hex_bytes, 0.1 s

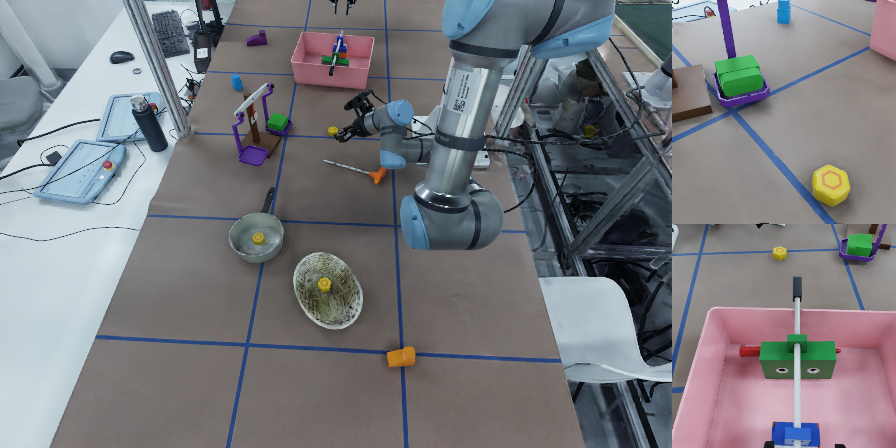R 24 806 1676, -9 82 -56, -99 -1 15, 44. L 21 949 1092, -56 68 48, 66 0 76, 46. Camera 1015, 0 81 59, 100 0 0

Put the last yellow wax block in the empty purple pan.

8008008008008008007F38008008008008008007AD
